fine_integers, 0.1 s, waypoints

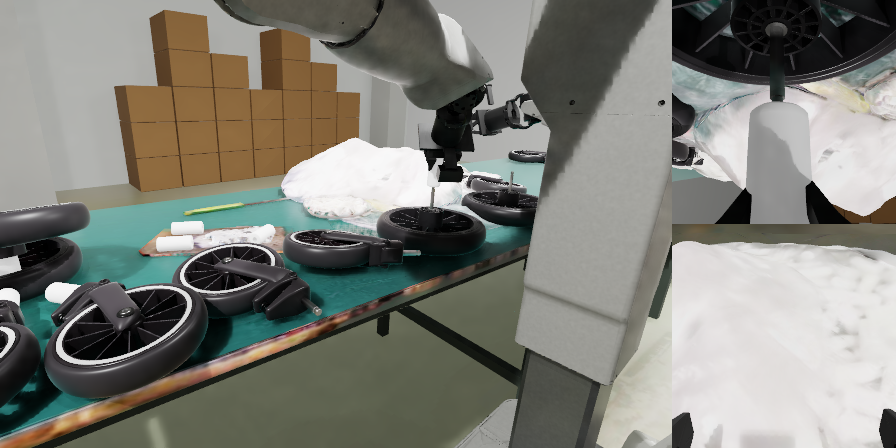R 449 -254 217, 94 0 -33, 0 -100 1, 89. L 307 53 165, 50 -44 -74, 67 74 1, 21. Camera -177 736 294, 73 -61 -31, -64 -77 1
44936,-25390,21668,25551,38,18190,8924,30671,5335,16491,8848,22672,-3210,2143

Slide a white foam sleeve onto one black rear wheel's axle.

44938,-25405,21672,25547,55,18188,8904,30456,5246,14283,8802,22771,-3283,1508
